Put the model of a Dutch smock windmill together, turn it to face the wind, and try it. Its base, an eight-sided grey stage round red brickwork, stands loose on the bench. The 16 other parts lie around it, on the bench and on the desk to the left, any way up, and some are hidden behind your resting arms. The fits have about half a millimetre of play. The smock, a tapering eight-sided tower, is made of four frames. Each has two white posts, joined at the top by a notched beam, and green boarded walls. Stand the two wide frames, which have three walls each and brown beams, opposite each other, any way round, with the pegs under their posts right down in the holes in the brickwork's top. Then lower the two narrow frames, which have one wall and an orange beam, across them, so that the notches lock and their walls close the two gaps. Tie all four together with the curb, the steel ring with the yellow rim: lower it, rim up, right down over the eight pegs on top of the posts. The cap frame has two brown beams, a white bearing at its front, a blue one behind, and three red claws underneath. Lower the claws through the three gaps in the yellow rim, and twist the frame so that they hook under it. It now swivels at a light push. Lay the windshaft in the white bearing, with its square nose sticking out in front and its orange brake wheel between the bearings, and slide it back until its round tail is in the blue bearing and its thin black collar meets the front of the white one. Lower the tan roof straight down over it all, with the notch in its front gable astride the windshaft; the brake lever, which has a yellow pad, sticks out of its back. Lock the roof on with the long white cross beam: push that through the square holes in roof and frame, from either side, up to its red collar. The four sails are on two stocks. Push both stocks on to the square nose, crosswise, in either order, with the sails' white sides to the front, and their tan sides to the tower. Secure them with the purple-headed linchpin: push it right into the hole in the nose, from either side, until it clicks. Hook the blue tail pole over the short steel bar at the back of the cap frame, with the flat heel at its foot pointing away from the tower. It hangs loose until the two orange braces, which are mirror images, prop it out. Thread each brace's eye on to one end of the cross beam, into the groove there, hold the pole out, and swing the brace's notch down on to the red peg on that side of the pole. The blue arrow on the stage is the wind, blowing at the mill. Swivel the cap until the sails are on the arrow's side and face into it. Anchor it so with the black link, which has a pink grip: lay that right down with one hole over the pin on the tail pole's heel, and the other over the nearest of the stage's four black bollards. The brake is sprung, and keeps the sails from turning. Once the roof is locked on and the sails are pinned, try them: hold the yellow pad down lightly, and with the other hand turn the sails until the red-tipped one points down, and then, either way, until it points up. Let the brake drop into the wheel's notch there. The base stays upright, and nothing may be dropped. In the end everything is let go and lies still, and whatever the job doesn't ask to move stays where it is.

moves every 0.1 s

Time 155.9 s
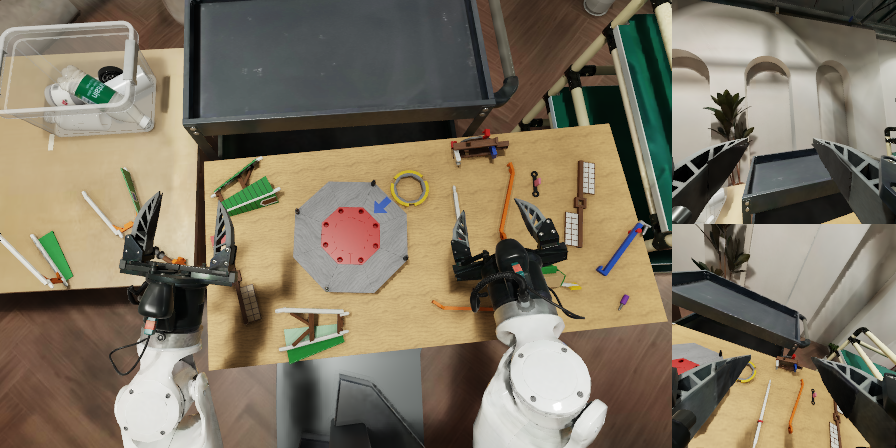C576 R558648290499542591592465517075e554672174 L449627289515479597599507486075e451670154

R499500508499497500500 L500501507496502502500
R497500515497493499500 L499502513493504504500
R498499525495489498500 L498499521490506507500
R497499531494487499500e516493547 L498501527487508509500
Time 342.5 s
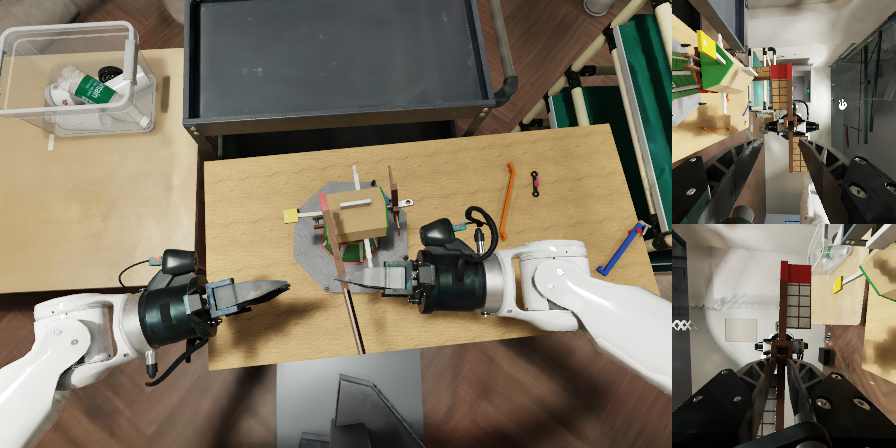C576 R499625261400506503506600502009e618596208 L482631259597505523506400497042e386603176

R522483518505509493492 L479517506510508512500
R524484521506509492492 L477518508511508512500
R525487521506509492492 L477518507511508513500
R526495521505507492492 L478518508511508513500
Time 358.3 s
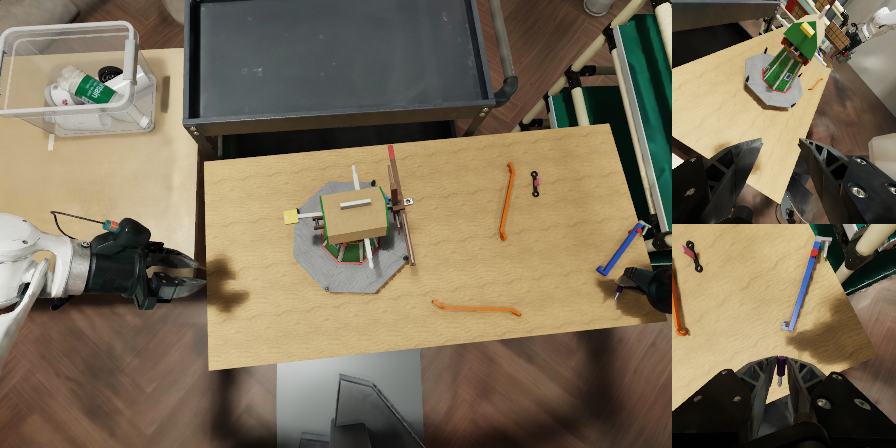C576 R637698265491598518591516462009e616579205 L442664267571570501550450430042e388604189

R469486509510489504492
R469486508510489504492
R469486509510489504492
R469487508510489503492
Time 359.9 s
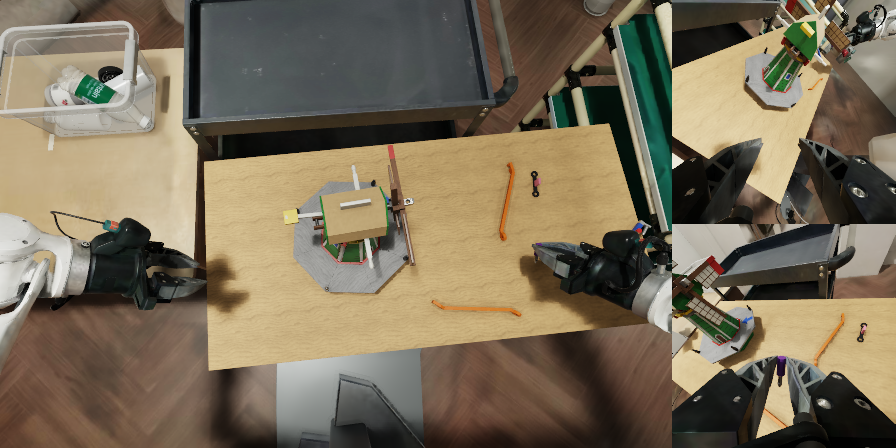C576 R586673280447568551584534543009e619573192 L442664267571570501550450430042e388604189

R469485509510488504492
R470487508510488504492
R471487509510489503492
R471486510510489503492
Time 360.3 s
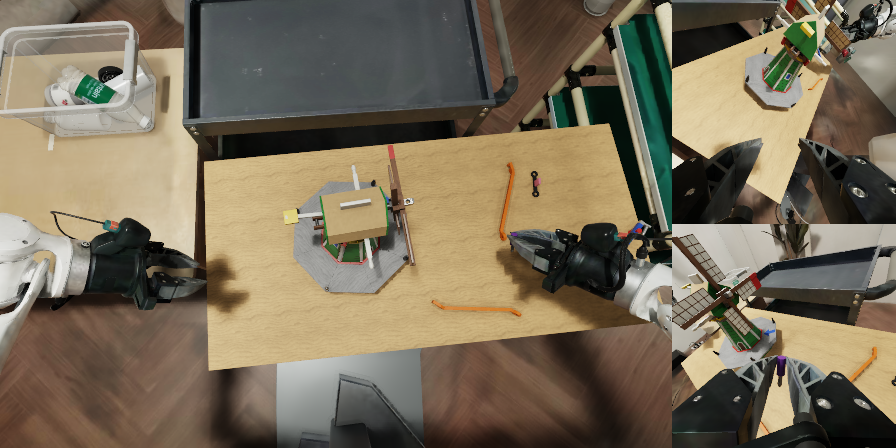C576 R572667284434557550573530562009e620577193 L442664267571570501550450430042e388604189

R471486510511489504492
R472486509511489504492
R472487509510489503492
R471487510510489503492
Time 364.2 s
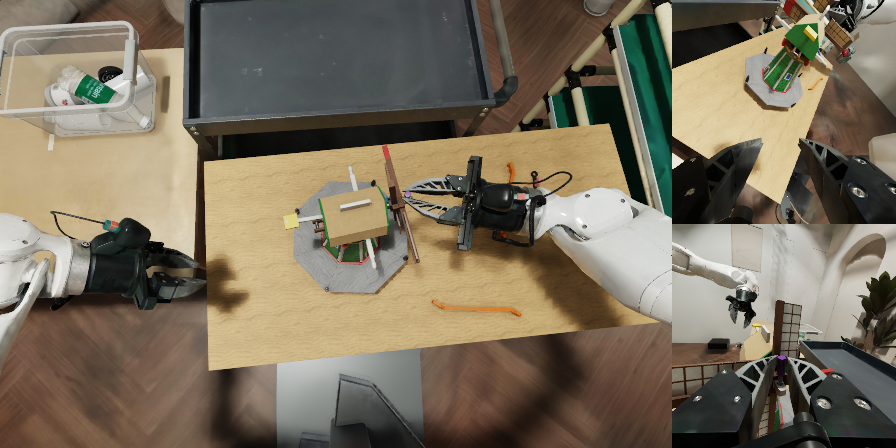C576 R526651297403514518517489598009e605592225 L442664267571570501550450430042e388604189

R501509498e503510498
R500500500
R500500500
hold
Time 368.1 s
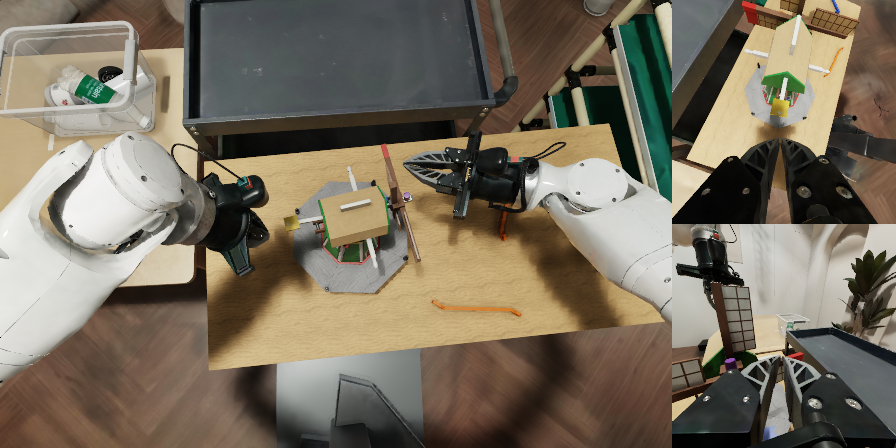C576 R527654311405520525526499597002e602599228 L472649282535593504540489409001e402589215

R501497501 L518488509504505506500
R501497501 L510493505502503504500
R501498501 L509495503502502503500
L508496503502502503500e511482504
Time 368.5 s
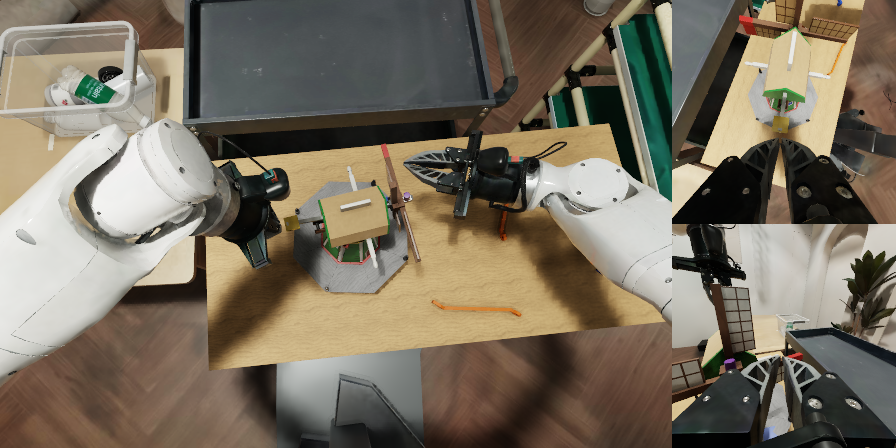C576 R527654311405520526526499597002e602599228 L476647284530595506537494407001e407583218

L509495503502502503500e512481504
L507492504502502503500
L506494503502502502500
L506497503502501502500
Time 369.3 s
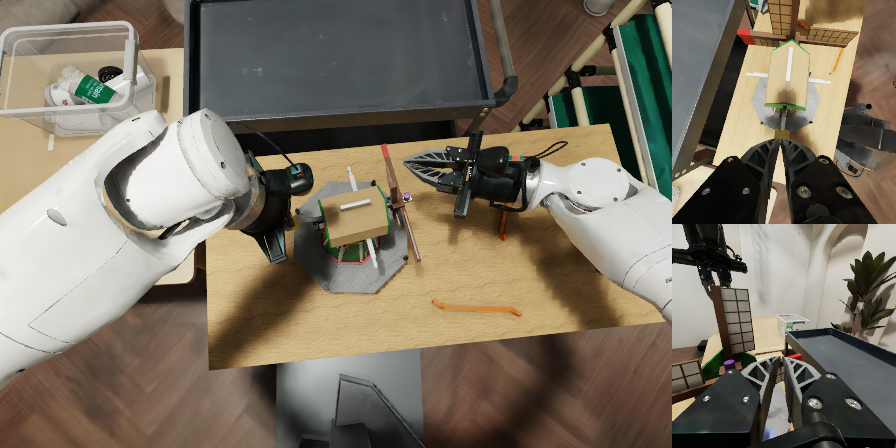C576 R527653312405520526526499597002e602599228 L480644286525597508534499406001e414573220

hold
hold
hold
R492501498 L500508499
R485502495 L500515499
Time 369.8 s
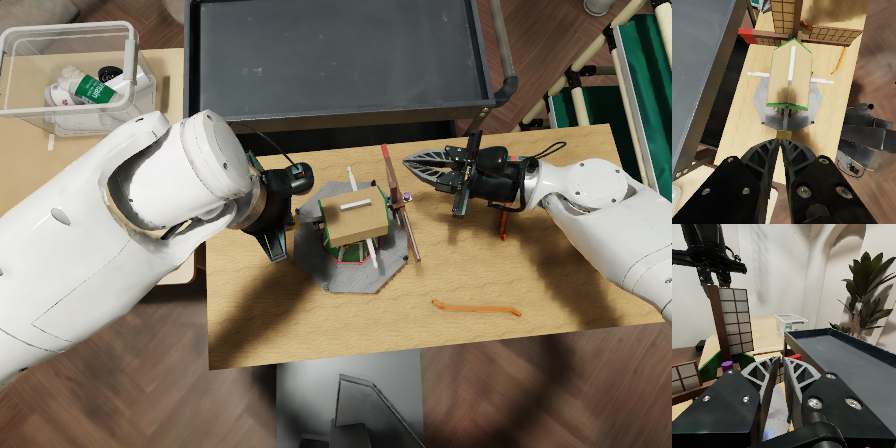C576 R526653312406519527527498596002e602598228 L480645287524597509534500406001e414574221

R481503493 L500518497
R482503494 L500516498e503496500
R486505496 L500512498e504491499
R491508497 L500506500
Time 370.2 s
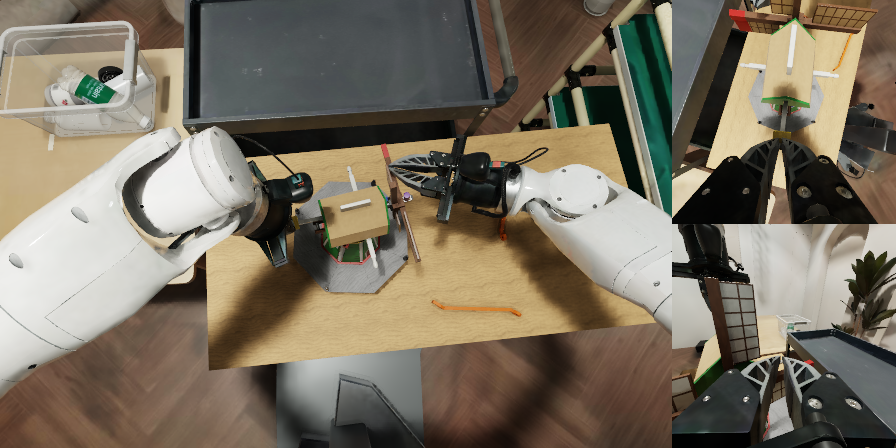C576 R521655310405519526526498596002e601598229 L480651286525597508534499406001e414573221

R495507497 L501506500
R497503498 L499509499
R499506500 L500507498e505491499
R500511500 L500503498e507486498
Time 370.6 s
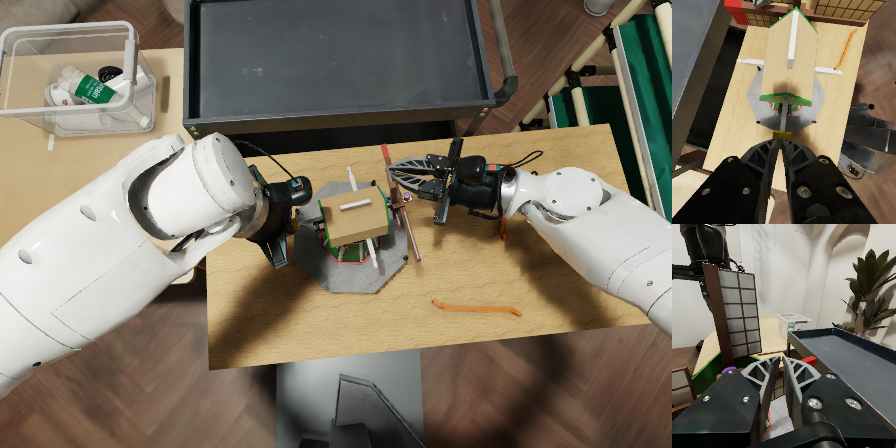C576 R520657310405519526526498596002e600600230 L480654286525597508535499406001e415572221

R501517499 L501497500
R502520499 L501498500
R502520496e499517500
R502517494e502515498 Le506490499
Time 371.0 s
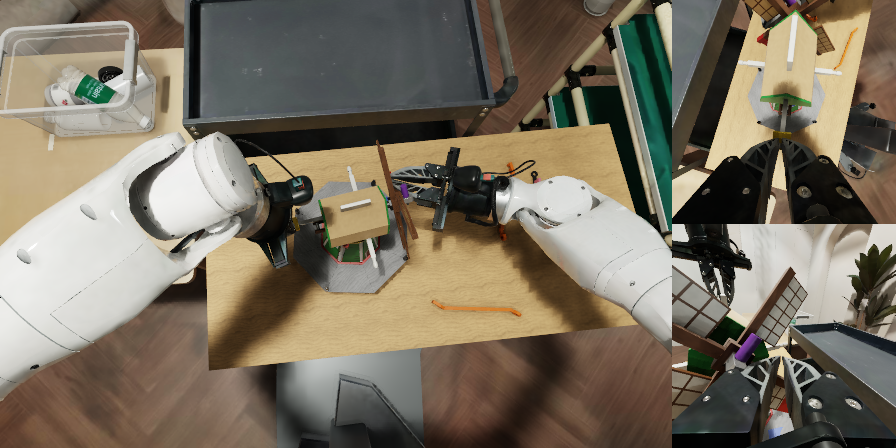C576 R521665308405520525526498597002e599604230 L480654286525597508534499406001e416570221

R503513494 Le508487498
R503510493 L501498501
R502508493
R501508492
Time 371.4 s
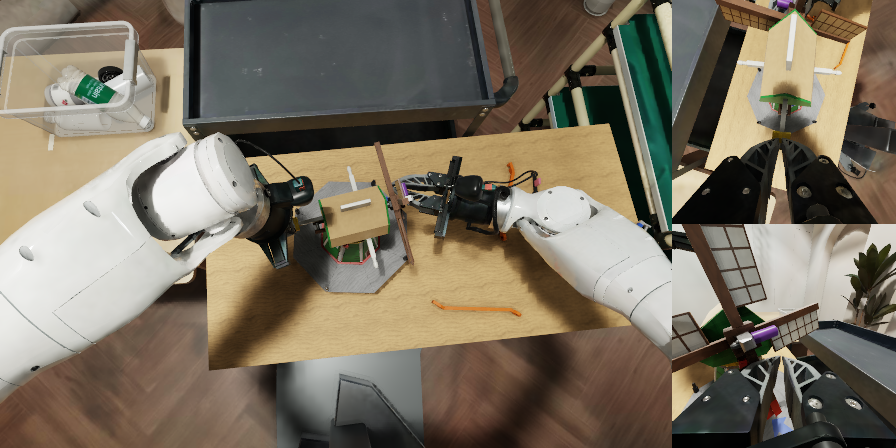C576 R523668306405519526526498596002e601606229 L480654286525597508534499406001e418567220

R501507492 Le506492499
R502506492 Le507490498
R501505492 L500498501
R500505493
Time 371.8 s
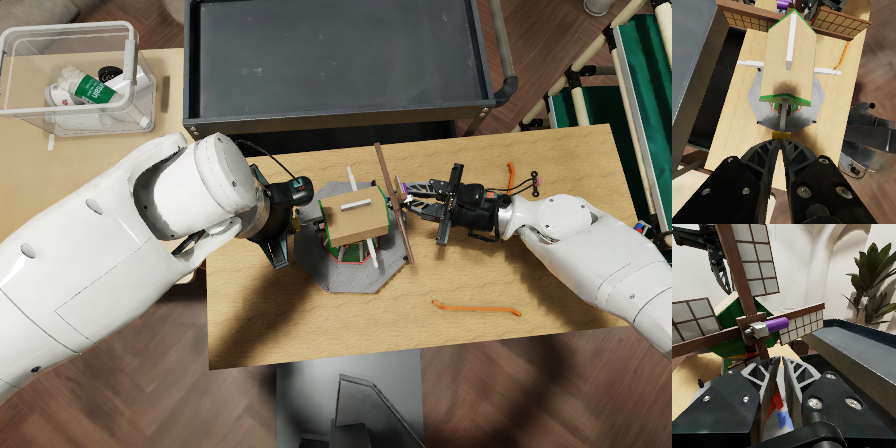C576 R524670304405519526526498596002e602606228 L480654286525597508534499406001e420565220

R500504493
R500504493
R500502495 Le505494499
R499501498 Le505494499
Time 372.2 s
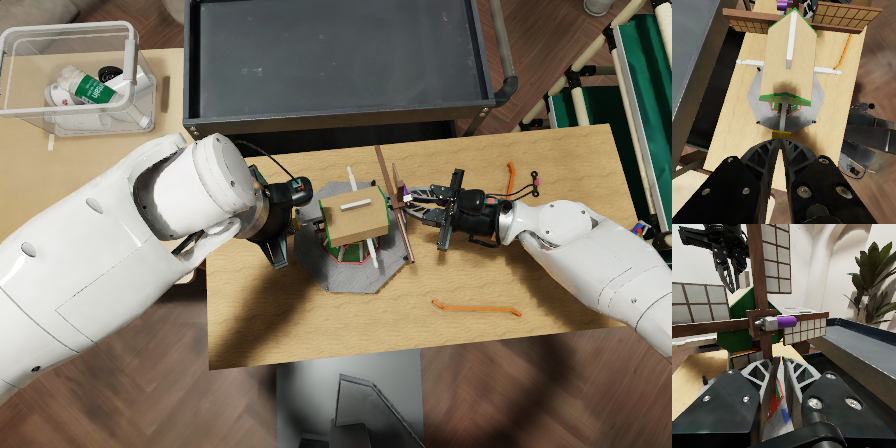C576 R525671302405519526526499596002e603606227 L480654286525597508534499406001e421564220

hold
hold
R500502494
R501503489
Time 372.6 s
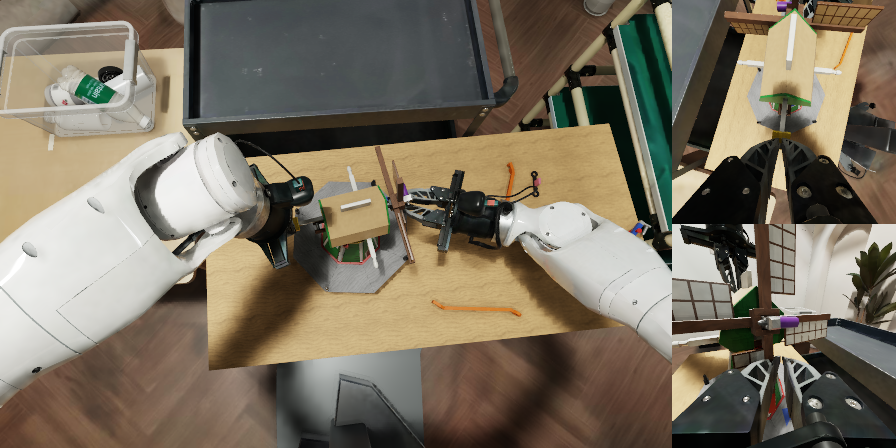C576 R525671301405519526526498596002e604606226 L480654286525597508534499406001e421563220

R503502482
R504499478
R503495477e516497481 Le505494499
R502492477e516497480 Le506493499
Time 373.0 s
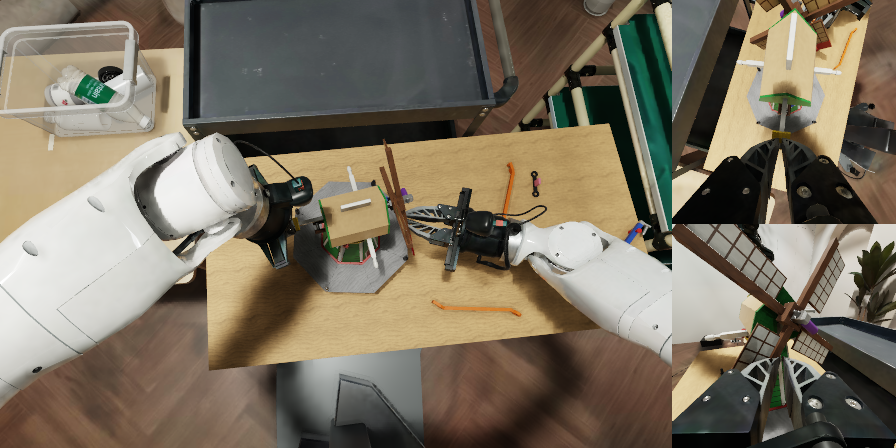C576 R528671292406520526526498596002e610604220 L480654286525596508534499406001e422562220

R499486481
R498483482
R498481485
R497479488
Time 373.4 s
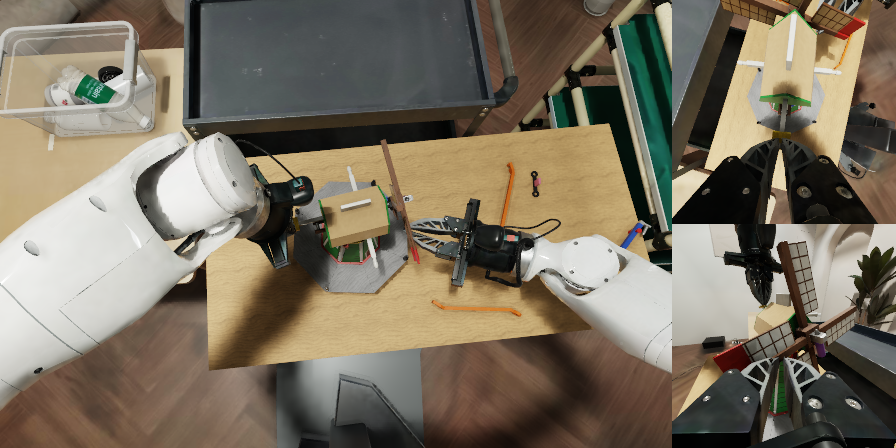C576 R528664286406520526526499596002e615601213 L480654286525597508534499406001e423562219

R495477492
R495477495
R495477500
R494477504e503500494 Le505495499
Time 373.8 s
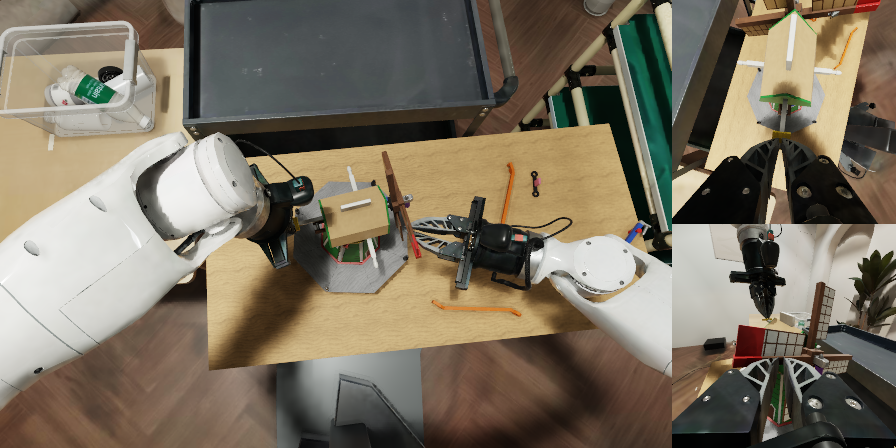C576 R527655285406520526526499596002e618598209 L480654286525597508534499406001e423561219

R493478507e501501498 Le505494499
R493482508
R494487509
R494488510
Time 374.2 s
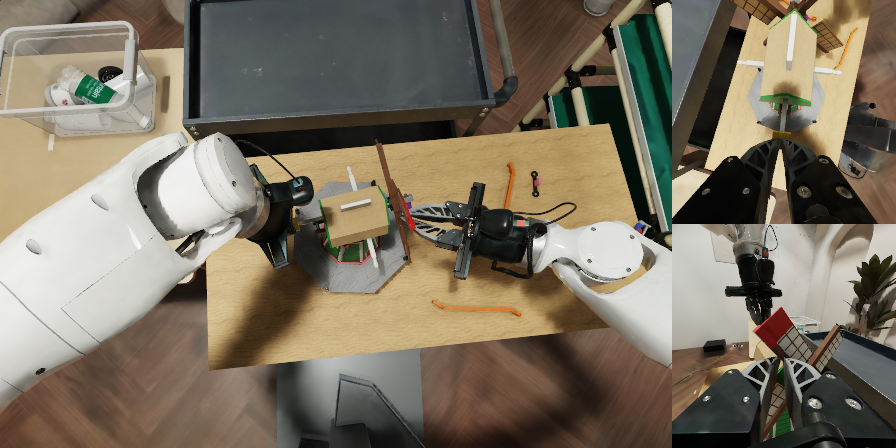C576 R524649288405520526526499597002e617597209 L480654286525597508534499406001e424560219

R496492510
R496493509
R496495508
R496495508
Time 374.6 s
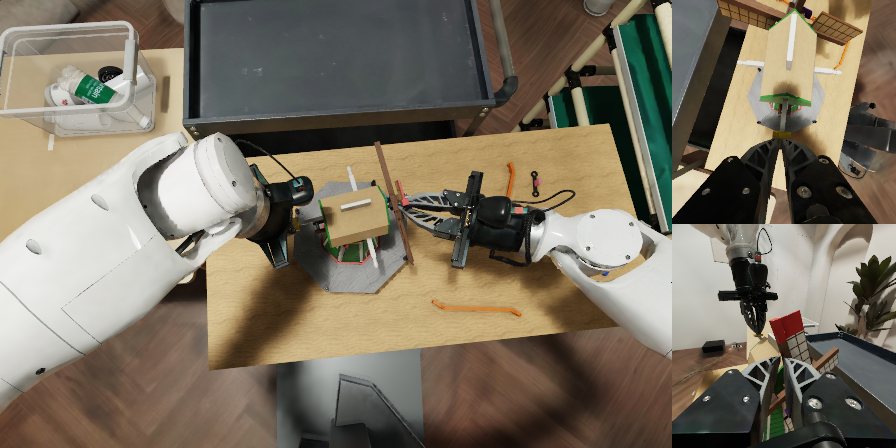C576 R523646292405520526526499597002e616597212 L480654286525597508534499406001e424560219

R497496508
R498497507
R498498506
R497499506
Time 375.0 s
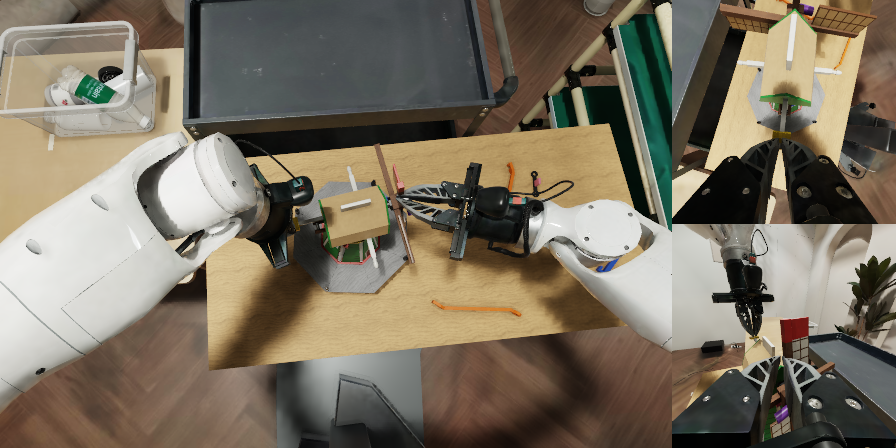C576 R522645294405519526526498597002e615596214 L480654286525597508534499406001e424560219

R498500504
hold
L501498500
L501497500
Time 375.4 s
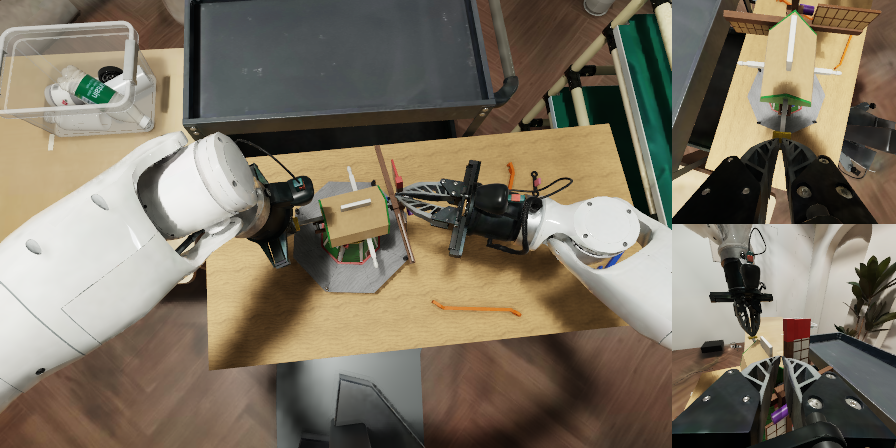C576 R522645295405520526526499597002e614596214 L480653286525597508534500406001e424560219

L501495500
L501493499
L501492499
L502492500e505493497
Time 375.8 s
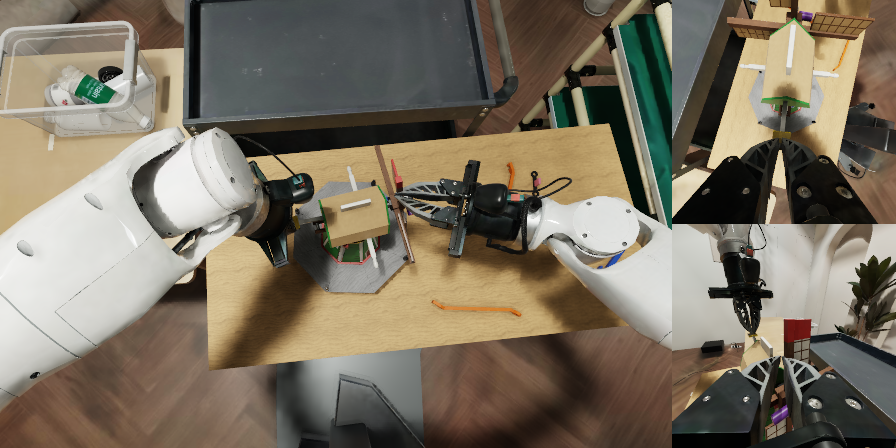C576 R522645295405520526526499597002e614596215 L480651286525597508534499406001e424559218

L502494500e505494498
L501495500
L500494499
L499493499
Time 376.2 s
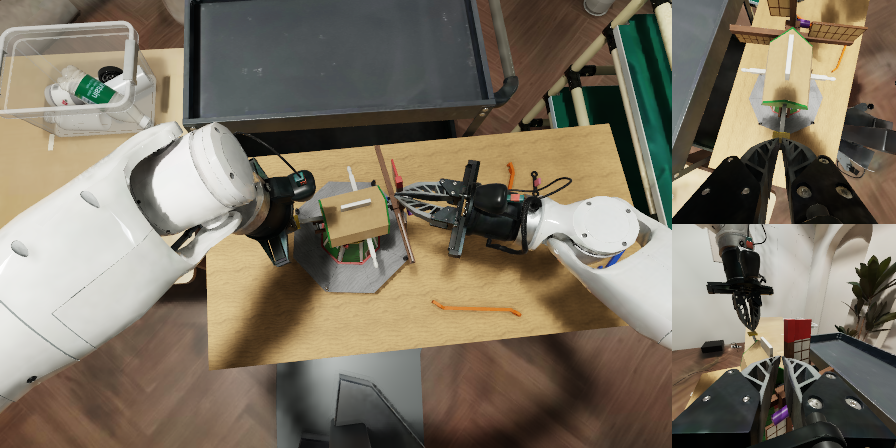C576 R522645295405520526526499597002e614596215 L481649286525596508534499406001e426557218

L499493500
L499496500
hold
hold
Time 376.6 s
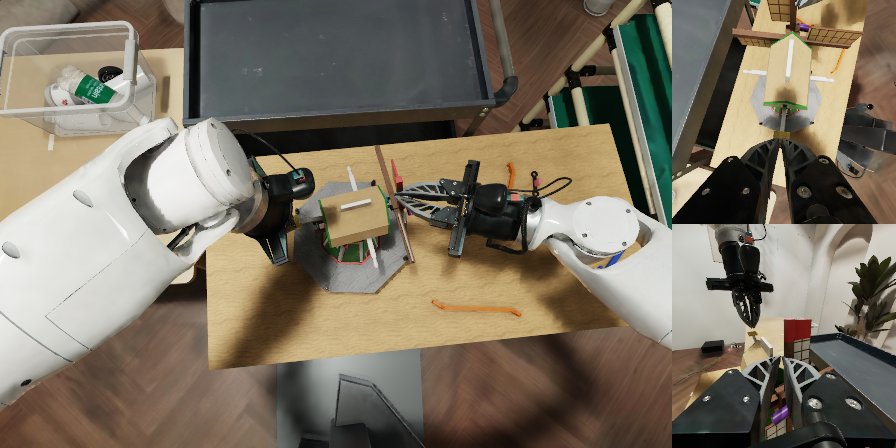C576 R522645295405520526526499597002e614596214 L480647286525596508534499406001e426556217

hold
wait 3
R505499499 L503493501500501500500
R510498498 L506486501
R522498499500500498500 L516480505501502500500
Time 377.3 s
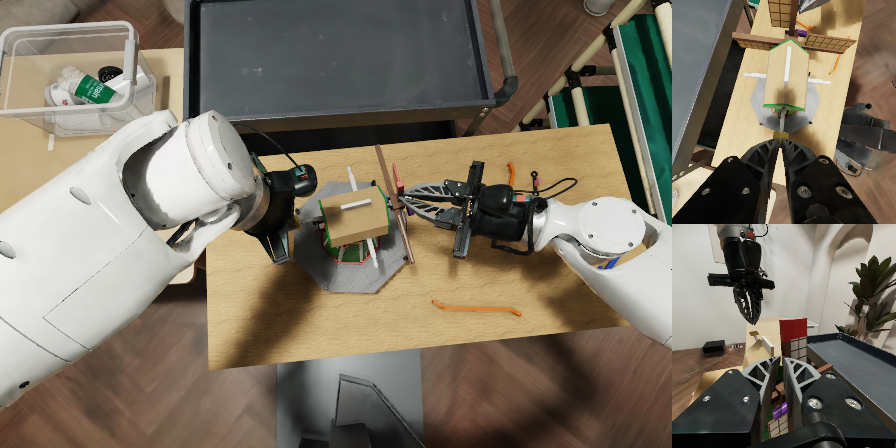C576 R524645294405520525525499597002e615596213 L482644286525597508533499406001e428555217

R531500499499500496500 L525479506501503500500
R528509494499501489538 L531482507500504501520
R521517486498502483538 L532484507500504501520
R513517480498501482524 L534490508500504500510
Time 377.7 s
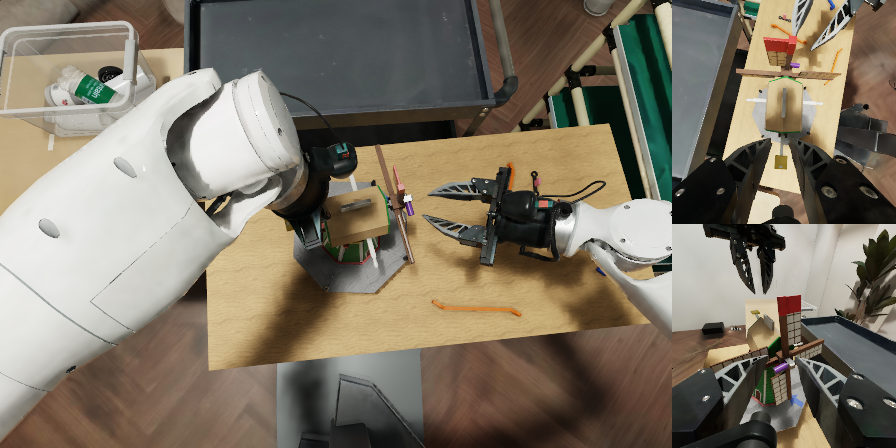C576 R535650291411538526526496596036e619594206 L494636290525597507528500404020e436554220

R511517479498500482506 L534493507500504500500
R510517479497500482500 L526511505500503501500
R511518480497500482500e506504484 L519527503
R511519479497499482500e505505487 L510522500
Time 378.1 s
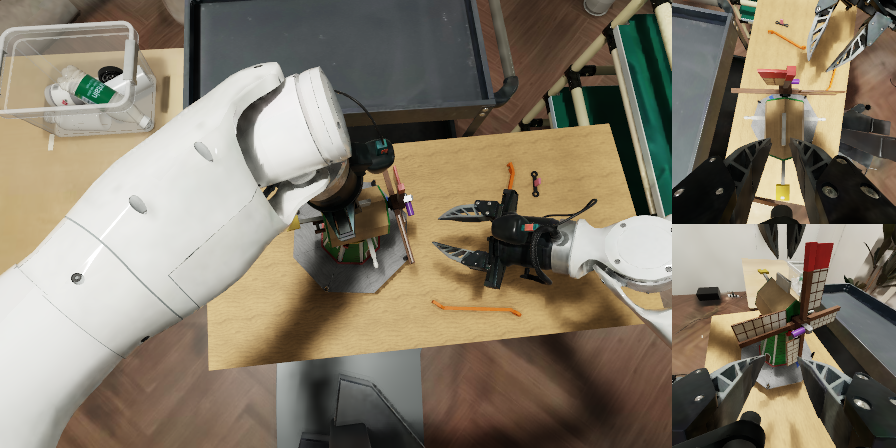C576 R541659283426563524525493597039e622594200 L503640292524597506526500403021e443556225

R511518479497499483500 L505507499
R512519479496498483500 L502500500
R514521479495497483500
R515522479493495485500
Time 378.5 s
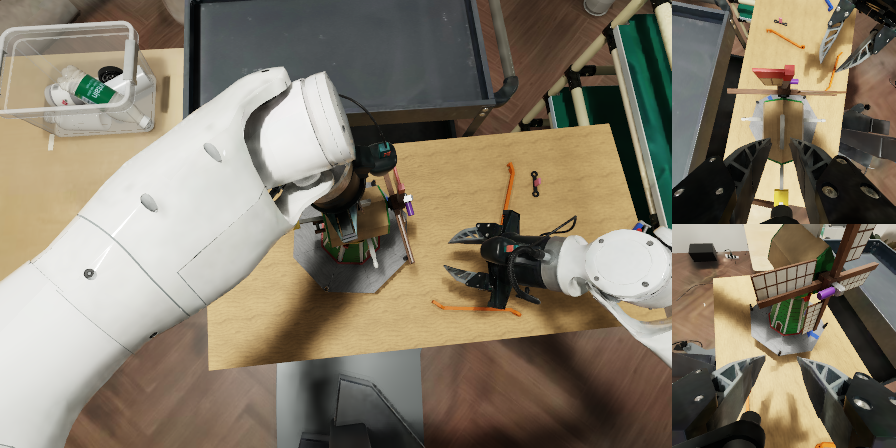C576 R547667274444581517520493598039e622593198 L503641292524597506525500403021e444557225

R515522480492494487500
R518522482491494488500 Le505496498
R520522483490494489500 Le506495498
R520521483492494486500
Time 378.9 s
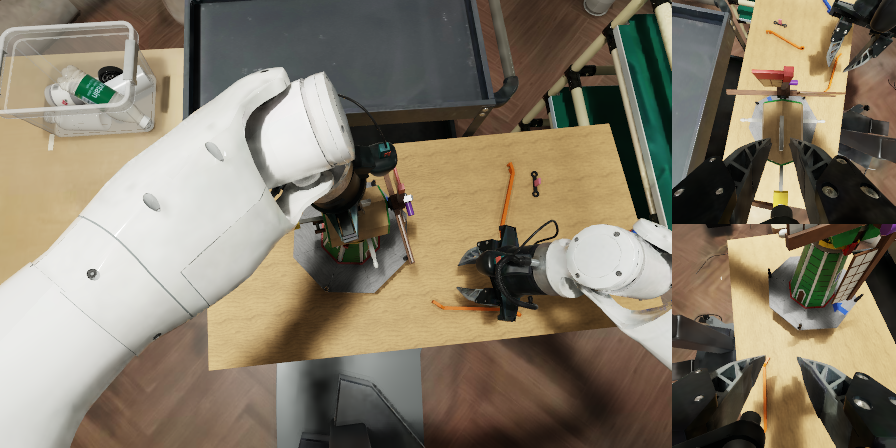C576 R555677267460591502510503599039e620591202 L504641292525597506525500403021e445556225

R519521482494495484500
R512516481497496483500e497500507
R509514481500496482500e497500506
R504511483503496483500
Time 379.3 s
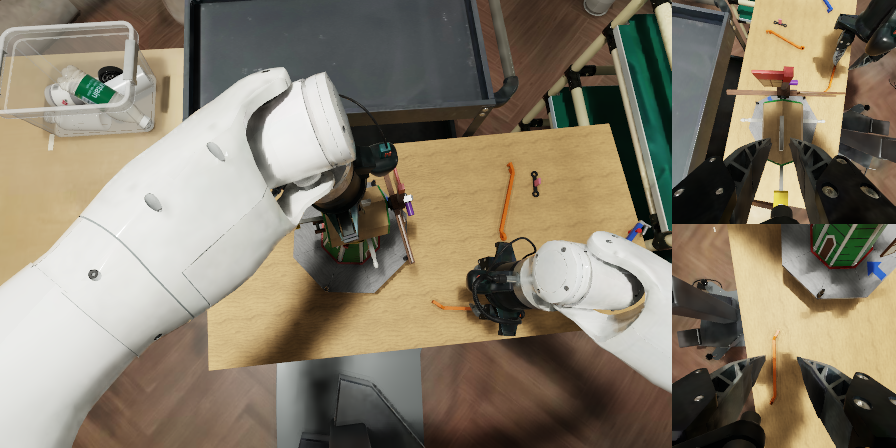C576 R561684260485599499507502600039e618590206 L503641292525597506525500403021e445556225

R504510484504498482500
R503511486503498482500
R504514487502497482500
R506518489500498481500
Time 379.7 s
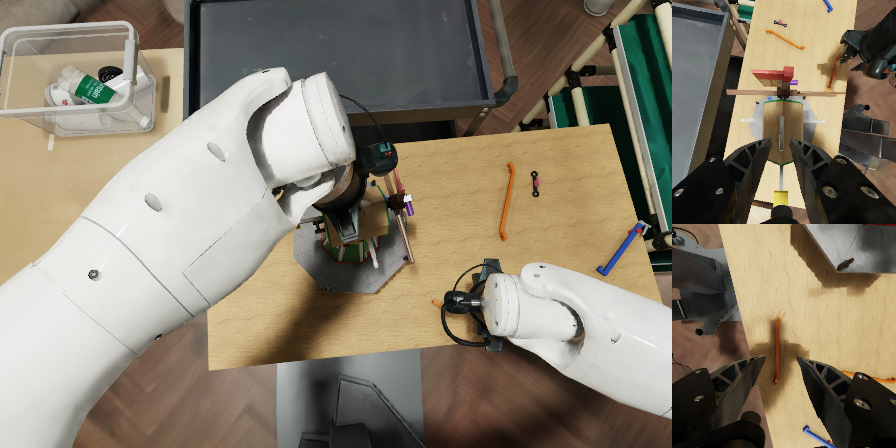C576 R563689255512599504505496600039e611586215 L503641292525597506525500403021e445556225

R506521491499498481500
R511521498499499482500
R512520500498500484500
R509518500497500488500e454496529 Le505497498
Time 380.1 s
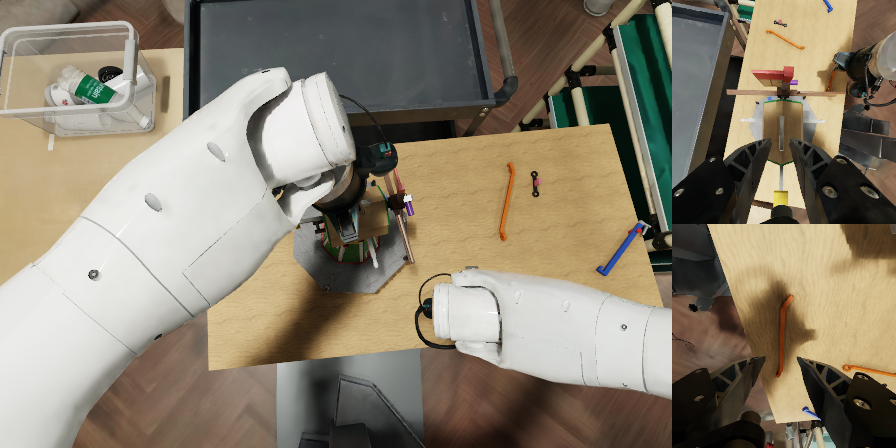C576 R566697254535594502502497600039e590577232 L503641292525597506525500403021e445556225

R507514501498500491500 Le505497498
R506512502499500492500
R504510501498500494500e474503513
R504507501499500495500
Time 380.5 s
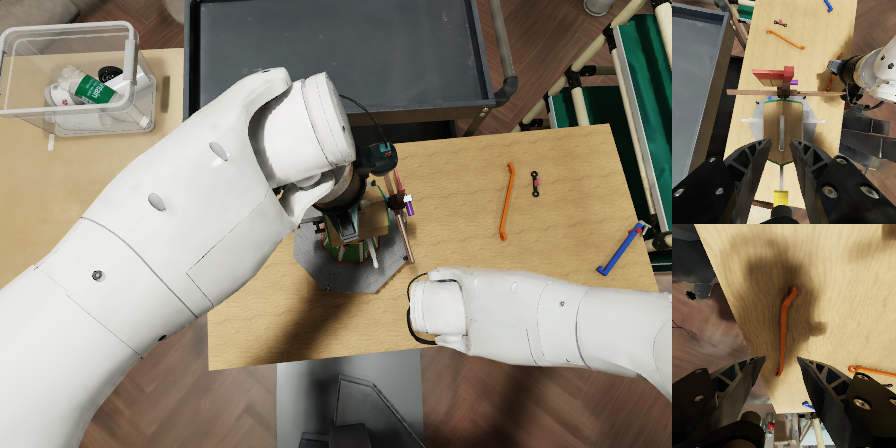C576 R567702254545589500502499600039e577578238 L503641292525597506525500403021e446555224

R504506502500500496500
R503507500499500497500e478499507
R502506501499500496500e472497507
R505504503500500495500
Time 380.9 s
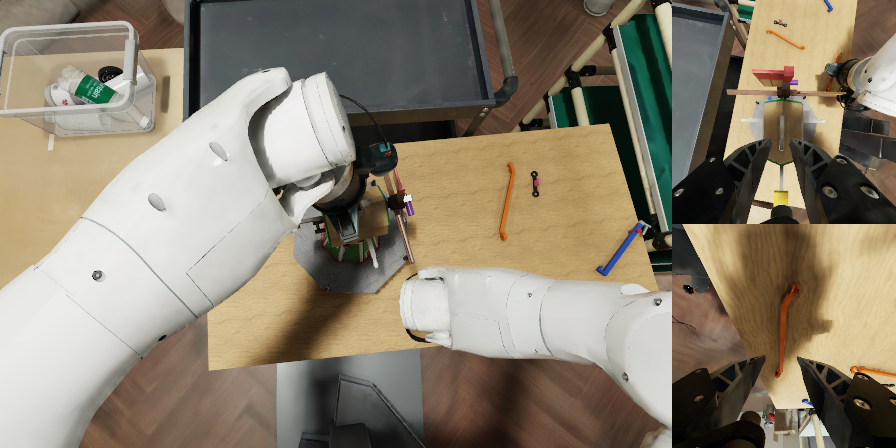C576 R568704255550587499502500600039e569579241 L503641292525597506525500403021e446555224

R504504501
R503502500e487497502
Re488495501
R502499503
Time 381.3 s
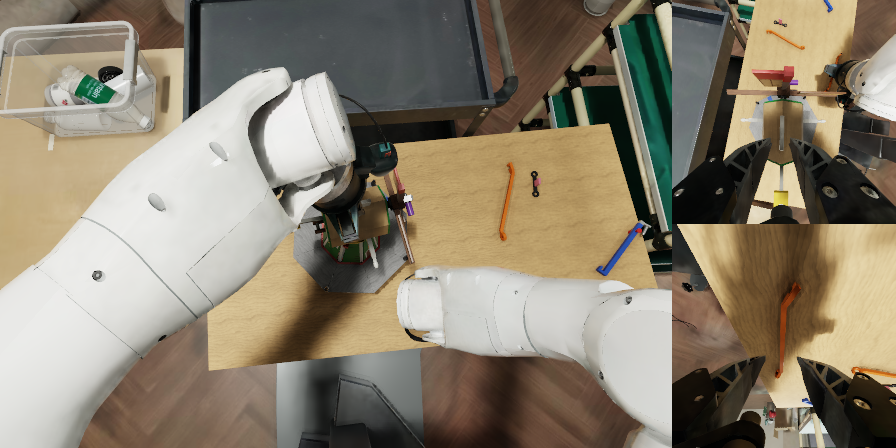C576 R568705254551586499502500600039e565579241 L503641292525597506525500403021e446555224

R502500501
hold
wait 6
L503507500
L505512500500501500500
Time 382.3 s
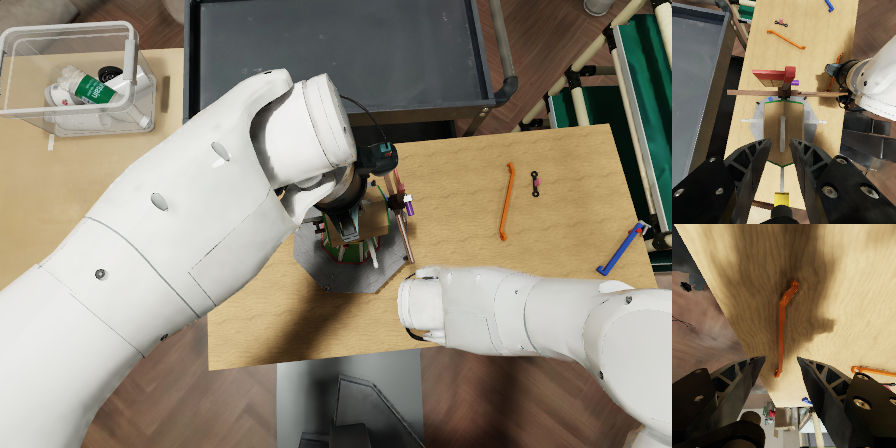C576 R569705255551586499502499600039e565579241 L504642292525597506525500403021e446555225

L504512499
L503510500
L503509500
L503509500
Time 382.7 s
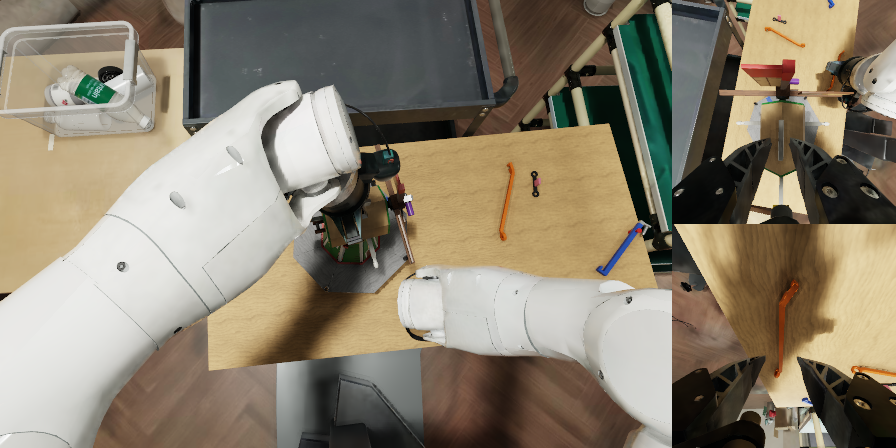C576 R569705255551586499502499600039e566579241 L505646292524597506525500403021e447557226

L503508500
L502505500
L502505500
L503506501
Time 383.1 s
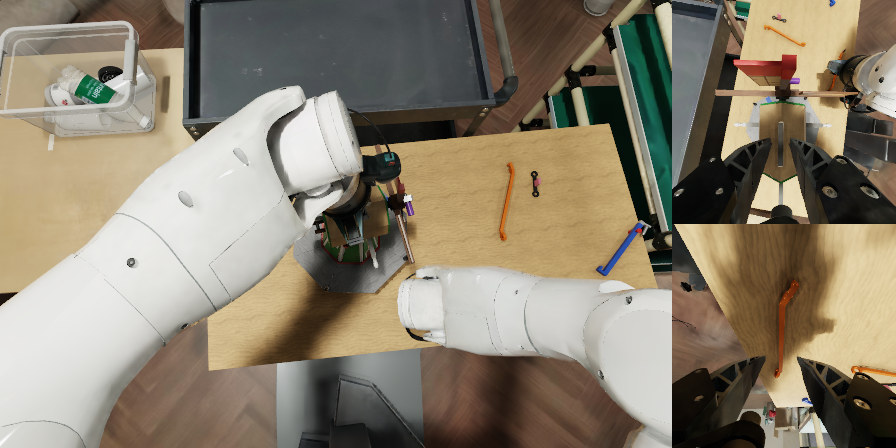C576 R569705255551586499502499600039e566579241 L506649293524597506524500403021e447558227

L502505500
L501503500
hold
L501501500500500500479
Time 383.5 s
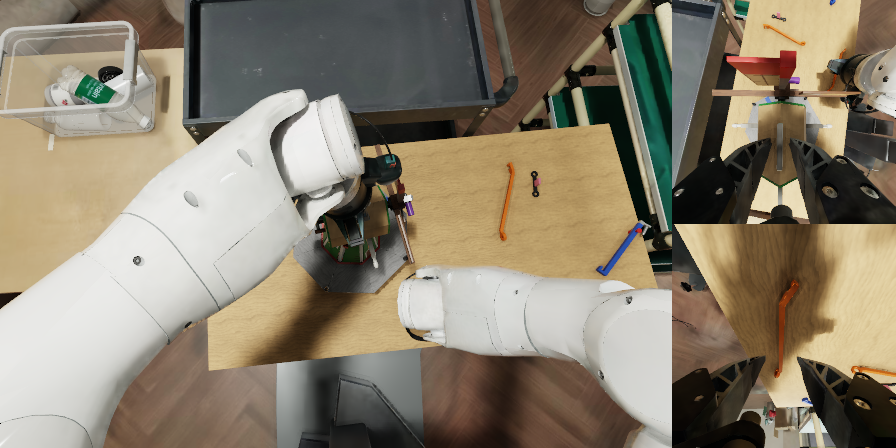C576 R569705255551586499502499600039e566579241 L506650292524597506524500403014e448558228

L501501500500500500479
L501501500500500500493
L501501501500500499495
L501500501500500499495
L500500500500500500495
L500501500500498500495
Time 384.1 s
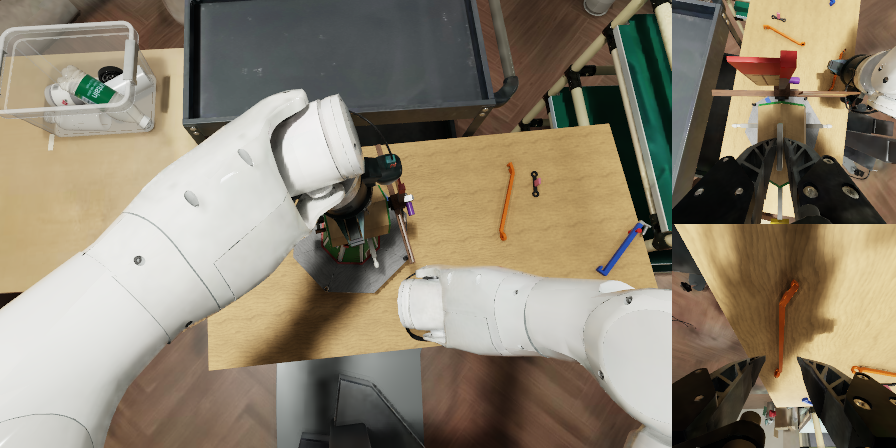C576 R569705255551586499502499600039e566579241 L506650293525597506525500403006e448558228

L500501500500496500495
L500501500500493500495
L499501499500490500495
L499500499500488500495
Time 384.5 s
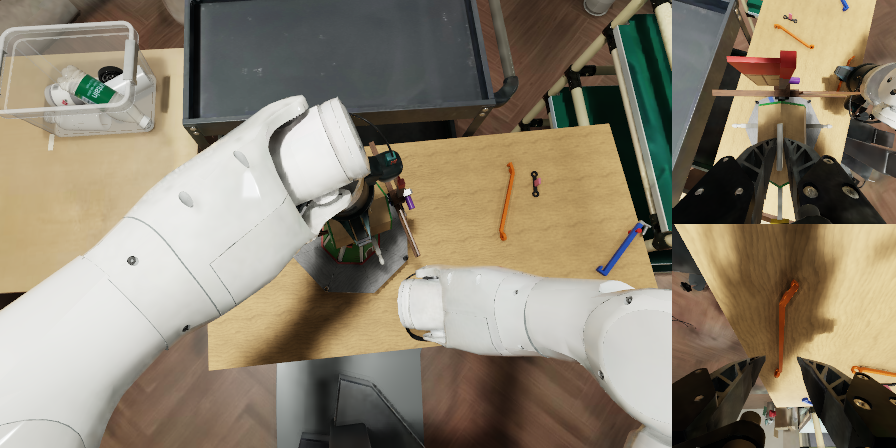C576 R569705255551586499502499600039e566579241 L506650293524597509537500407006e447558227

L499500499500486500495
L499501500500485500495
L499501500499485500495e507492495
L499501499499486500495e512489493
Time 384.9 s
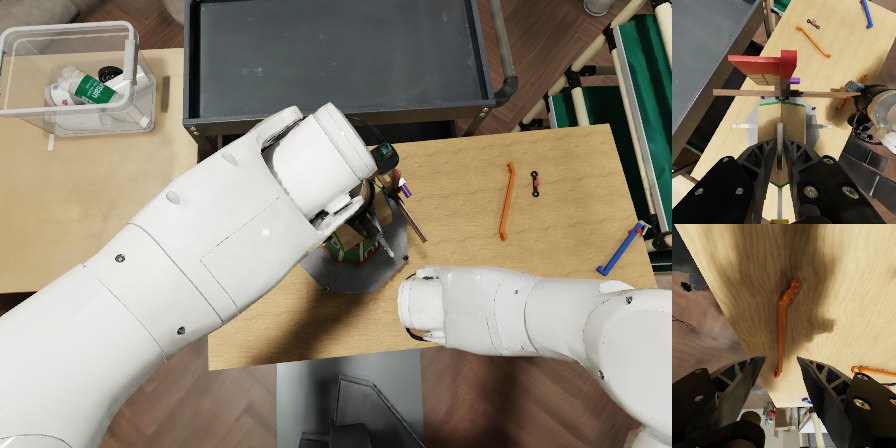C576 R569705255551586499502499600039e566579241 L506650293522597514557499418006e448557226

L499500499501487501495
L499500499501489501495
L499500500500491501495
L499501500500496501495e510494496
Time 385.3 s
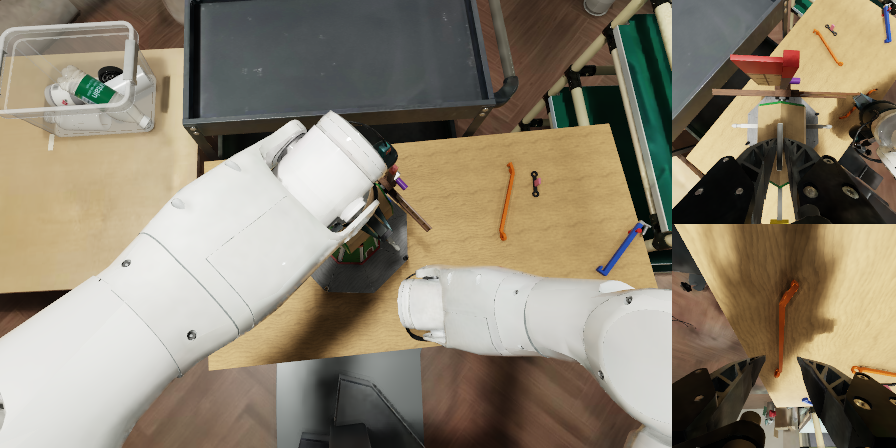C576 R569705255551586499502499600039e566579241 L506650293519597517568499427006e451554224

Le508495497
hold
hold
hold
hold
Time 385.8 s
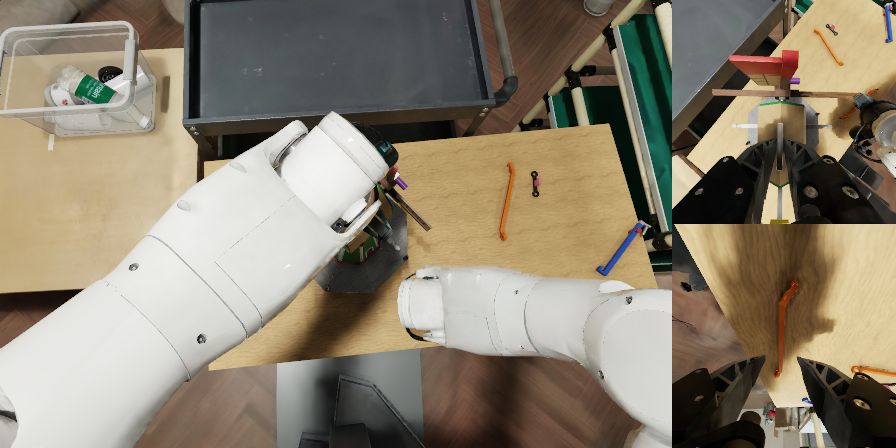C576 R569705255551586499502499600039e566579242 L506650293519597518568500427006e452553224

R506511499502500499489
R512522498504499498489
R514525495501500498493e492518506
R513522498e485512506
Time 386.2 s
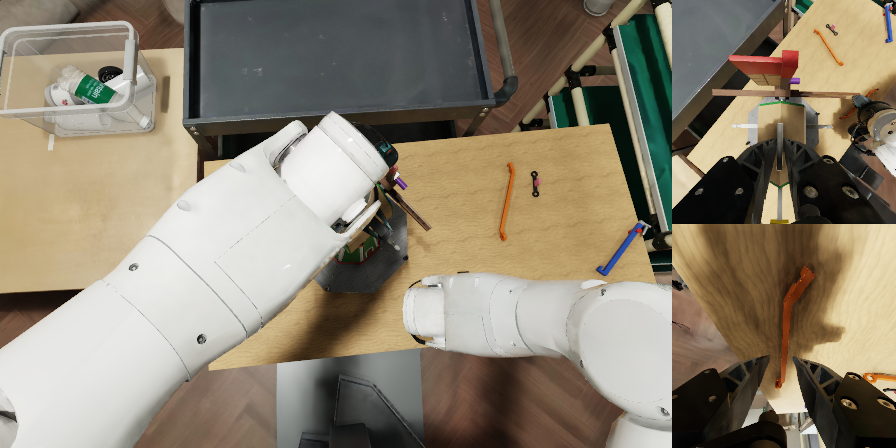C576 R573713254552586502502497600028e565584243 L506650293519597518568500427006e452553224

R510514503
R507509501
R502504501e483499502
R501502501e478495502
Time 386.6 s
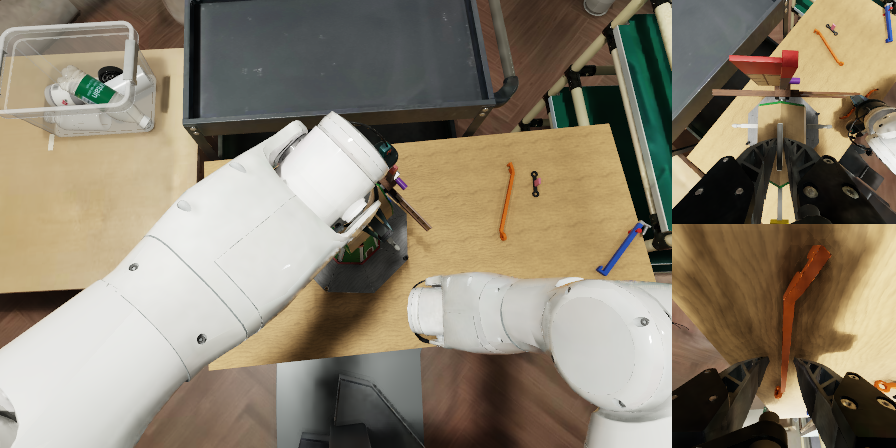C576 R575717254552585501502497600028e561586244 L506650293519597518568500427006e452553224

R501499503501499499472
R501499502501500500472
R500500501501500500486
R500500500500500500494
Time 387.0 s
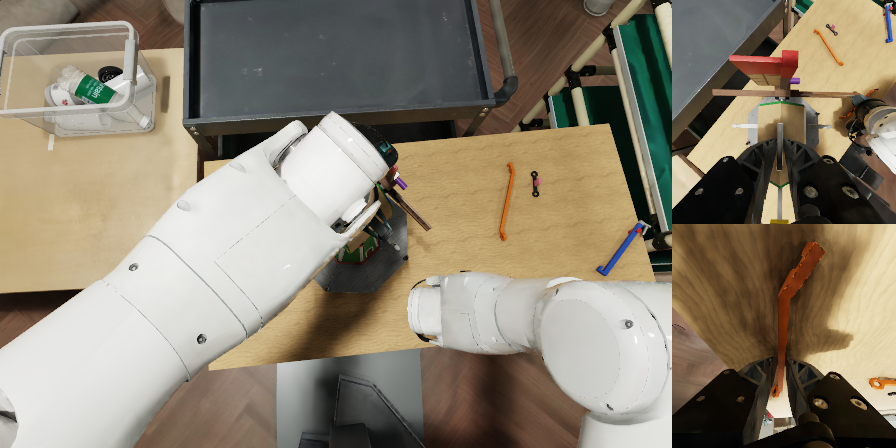C576 R575717255552585503502495600006e558585244 L506650293519597518568500427006e452553224

R500500499499500500494
R500500500500500500494
R500489501
R500478500
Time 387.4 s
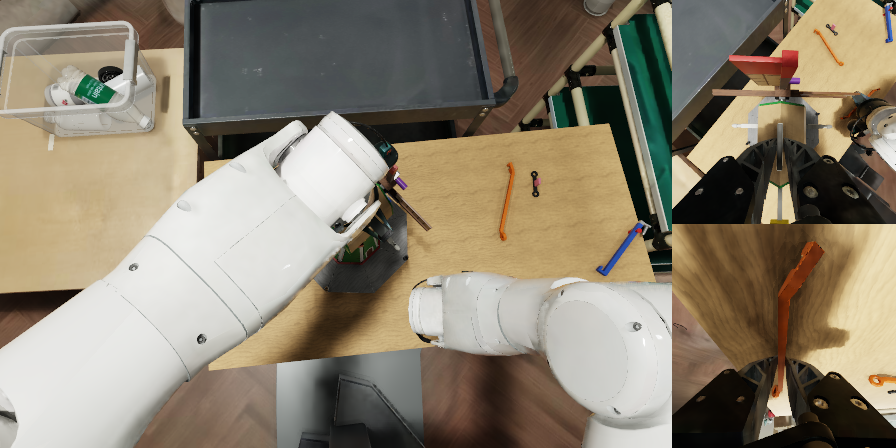C576 R575714254552585503502496600007e558583243 L506650293519597518568500427006e452553224

R500473501e489472493
R499473500e485471491
R500483501
R501495500
